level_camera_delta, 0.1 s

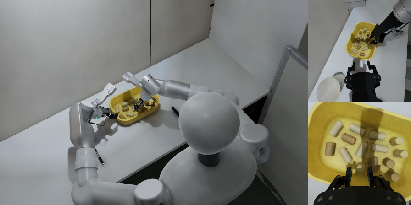R -72 1618 1152, -23 95 21, 67 0 74, 30. L -206 1570 1083, 36 76 53, 83 0 -56, 49. Camera 1695, 0 81 59, 100 0 0

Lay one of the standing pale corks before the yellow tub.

R502524505501500499499 L500500500500500500499
